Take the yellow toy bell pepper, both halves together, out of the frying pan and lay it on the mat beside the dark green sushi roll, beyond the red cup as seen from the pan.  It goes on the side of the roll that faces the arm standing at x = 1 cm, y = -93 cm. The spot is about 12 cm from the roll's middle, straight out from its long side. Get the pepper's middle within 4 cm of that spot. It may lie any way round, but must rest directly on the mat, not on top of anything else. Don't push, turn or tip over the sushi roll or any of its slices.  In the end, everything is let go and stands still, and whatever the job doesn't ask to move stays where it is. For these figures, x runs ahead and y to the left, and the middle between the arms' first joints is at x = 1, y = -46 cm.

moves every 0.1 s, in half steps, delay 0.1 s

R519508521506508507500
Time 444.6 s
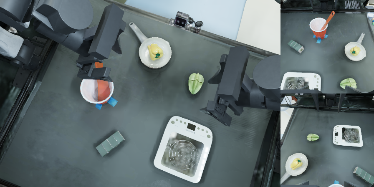C577 R482626296570569480473500404073 L536630279431568524533501594074

R538516543513518515500
R553532557521526523500
R555552557525536528500
R536546535520532523500
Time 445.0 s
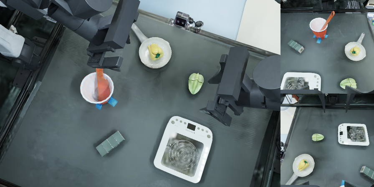C577 R488626303564574482469504405073 L536630279431568524533501594074

R536542535519536521500
R537540539521538523500
R548550550525540526500
R550562554526542530500
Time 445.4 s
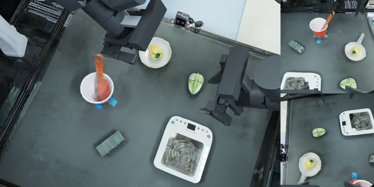C577 R494630310552583481454509411073 L536630279431568524533501594074

R547568553526544530500
R547568551527544527500
R542572550527544527500
R540576551528542529500
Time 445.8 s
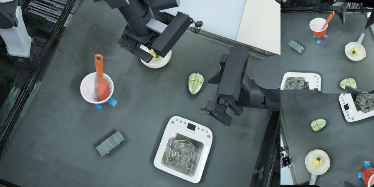C577 R501639318535592484437511423073 L536630279431568524533501594074

R536582552530540529500
R533582548527536527500
R523570543524530524500
R517562535520524519500
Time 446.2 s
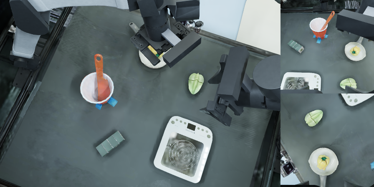C577 R507649324520597490422509438073 L536630279431568524533501594074

R511554530517518516500
R506552525513514515500
R504550522511512516500
R503548518511510516500
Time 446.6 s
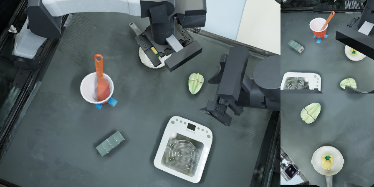C577 R509654327515599495416510446073 L536630279431568524533501594074

R503544516508508514500
R498544515508508514500
R498542513508508514500
R498544513509508516500
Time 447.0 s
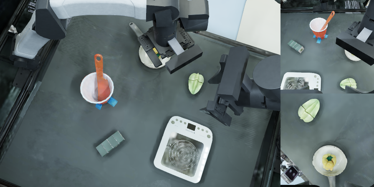C577 R510657328513599497414510449073 L536630279431568524533501594074

R497542509507506515500
R494536508504504513500
R492530507503504511500
R493528504503504511500
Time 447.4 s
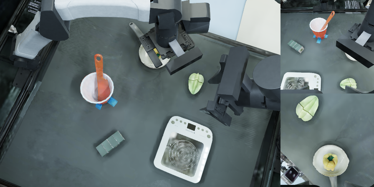C577 R511659329511599499413509451073 L536630279431568524533501594074

R491528505503502511500
R491528505503502511500
R493524504501502510500
R494518502500502506500
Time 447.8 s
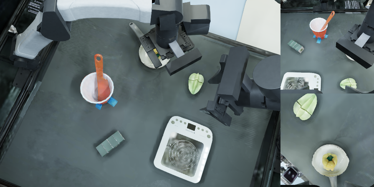C577 R510660329509600500413508452073 L536630279431568524533501594074

R498508501
R496502501
hold
R496502501
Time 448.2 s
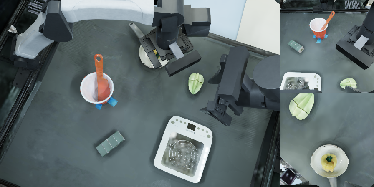C577 R510662329507600500412506453073 L536630279431568524533501594074

R496502499
R496502499
R496502501
hold
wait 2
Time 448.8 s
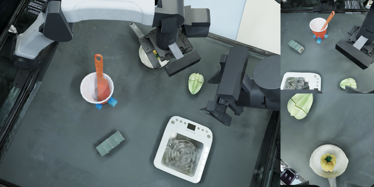C577 R510662329506600500412505453073 L536630279431568524533501594074

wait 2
R502496499
R502496499
R502496499
R499524504501496502500
R497552509500494506500
R490572509500490513500
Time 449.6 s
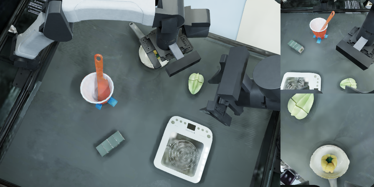C577 R510665330506600500412506453073 L536630279431568524533501594074

R490572507500490513500
R493574504500490513500
R492564500500492515500
R489562499500492513500
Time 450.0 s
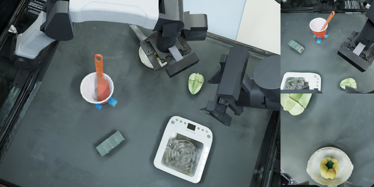C577 R510672331504600500413503450073 L536630279431568524533501594074

R493556498500494508500
R493552498500494508500
R491546498500496508500
R493544498500496508500
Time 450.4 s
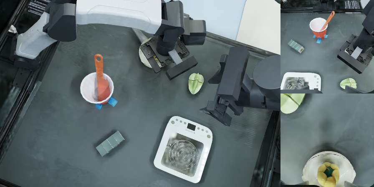C577 R510677331502600500414502449073 L536630279431568524533501594074

R491546498498496509500
R491546498498496509500
R491546498498496509500
R489544499500496508500
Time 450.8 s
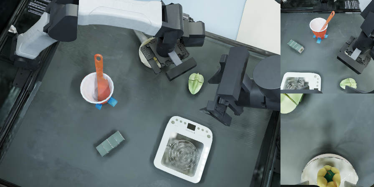C577 R510680331502600500414502449073 L536630279431568524533501594074

R492538500500496508500
R489532499500496508500
R491526498500496508500
R491526498500496508500
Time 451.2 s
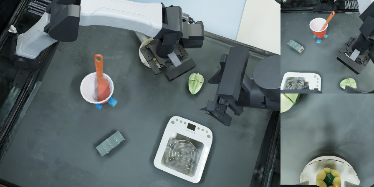C577 R509682331502600500414502449073 L536630279431568524533501594074

R493526498500496506500
R493526498500496506500
R494522500500496506460
R496514499499498504460
R498506499501500502460
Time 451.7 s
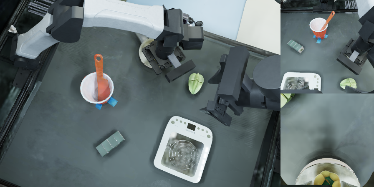C577 R509685331499600500415499448052 L536630279431568524533501594074

R500502500500500500460
R500500500500500500460
R500502500500500500460
R500502500500500500460
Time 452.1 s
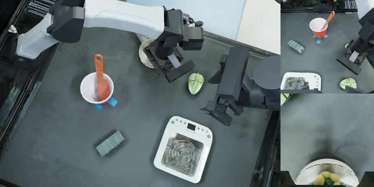C577 R508685331499600500415499447044 L536630279431568524533501594074

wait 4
R500462500
R500424500501500496490
R508386500502500491490
R525356499500500479490
R531380499499500477490
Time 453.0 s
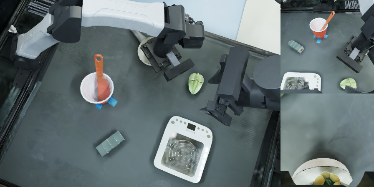C577 R505678331494600500415495447044 L536629279431568524533501594074

R527420498500500479490
R516446499500500485490
R510454499500500487490
R512456498500500487490
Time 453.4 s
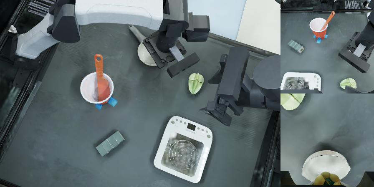C577 R507671331497600500415498447044 L536629279431568524533501594074

R513456500500500487490
R512458498500502487490
R508466500501502489490
R504474499500502494490
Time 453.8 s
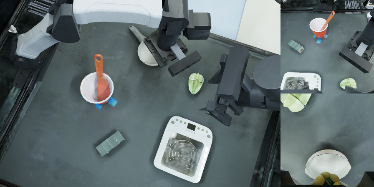C577 R509668331500600500415500447044 L536629279431568524533501594074

R502482499
R501492498
hold
hold
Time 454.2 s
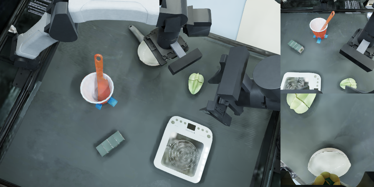C577 R509666331503600500415503447044 L536629279431568524533501594074

hold
R489478478499504498490
R480456454501510496490
R470448434500514494490
R459456420501516496490
R454474422501514502490
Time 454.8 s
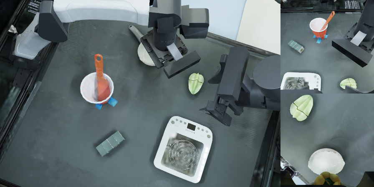C577 R507657325509600500413508452044 L536629279431568524533501594074

R453490428499512504490
R452498431502510506490
R452498429501512504490
R453498426501512502490
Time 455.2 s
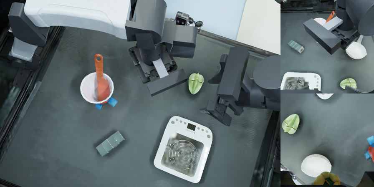C577 R500650312510599498408509461044 L536629279431568524533501594074

R451498427501512502490
R450500430501512502490
R465510454501506504490
R463514455501506504490
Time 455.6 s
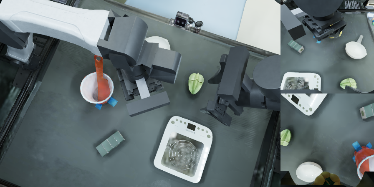C577 R493646299512599496405511470044 L536629279431568524533501594074

R459516448502508506490
R448514438502512506490
R443514427502514506490
R441516430504514505490
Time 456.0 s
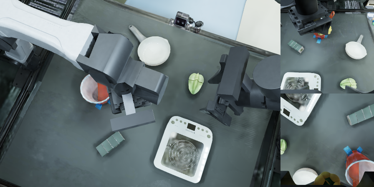C577 R487645290512599495403511477044 L536629279431568524533501594074

R442520432504512505490
R439528437504512507490
R438532439504512507490
R437534444504512507490
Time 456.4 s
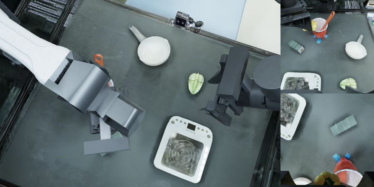C577 R478645278511599493401510488044 L536629279431568524533501594074

R436540446504512507490
R431548452506512507490
R430554456507510508490
R431566471509510510490
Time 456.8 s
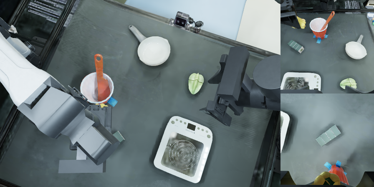C577 R468648268509599492400509498044 L536629279431568524533501594074

R436578482509510508490
R435584492509510510490
R443590507511510509490
R451594519511510509490
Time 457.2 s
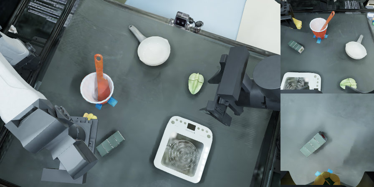C577 R458657263507599493400507506044 L536629279431568524533501594074

R458598527511510509490
R467596535514510511490
R475586535511508509490
R481576535511508509490
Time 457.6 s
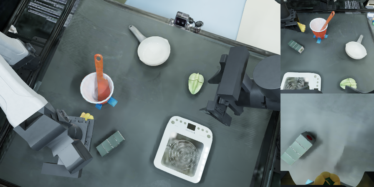C577 R453670266504600495401505510044 L536629279431568524533501594074

R484568532509506508490
R485558527509506508490
R490552528509504508490
R493548527509502508490
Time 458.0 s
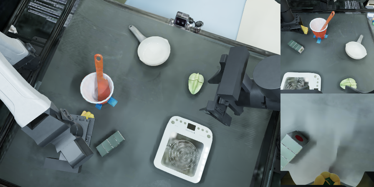C577 R452677268503600496401504513044 L536629279431568524533501594074

R493548527509500508490
R491548526511500507490
R489550526511502509490
R490552528511502509490
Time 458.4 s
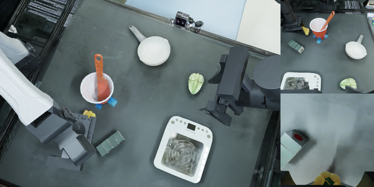C577 R453679269504600496401505514044 L536629279431568524533501594074

R490554530512500511490
R488550529512500511490
R487548525512500511490
R484544524512502511490
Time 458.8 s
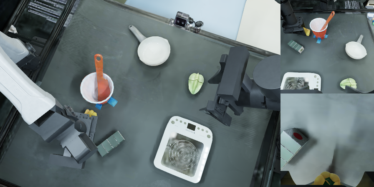C577 R454681270504600496401505513044 L536629279431568524533501594074

R484544522512500511490
R484542524512500511490
R484542522512500511490
R487534519511500509490
R495518510506500505490
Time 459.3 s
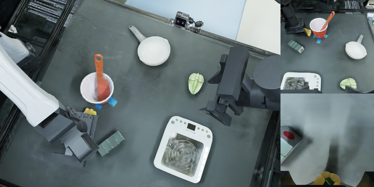C577 R452685272501600500401501514044 L536629279431568524533501594074

R499506502
R501504502
R499504502
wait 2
R499502502500500500527
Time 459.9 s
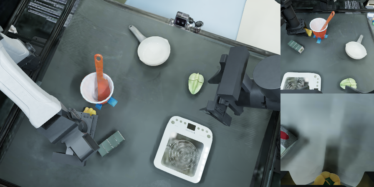C577 R452686272500600501401500514044 L536629279431568524533501594074

R499502502500500500527
R499500502500500500526
R500496500500500500506
R501478498
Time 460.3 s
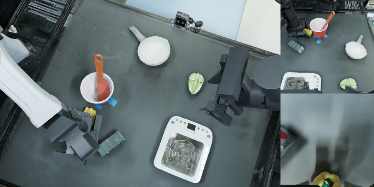C577 R451686273500600501401499514072 L536629279431568524533501594074

R501462498
R503428495
R512394484494500493500
R523368472486500489500
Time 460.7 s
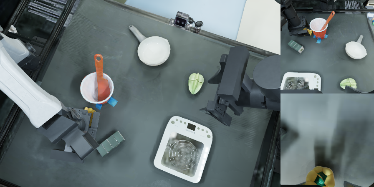C577 R449683276494600507401493514071 L536629279431568524533501594074

R526356467483500486500
R523394472483500486500
R520434475486500488500
R510462484489500491500
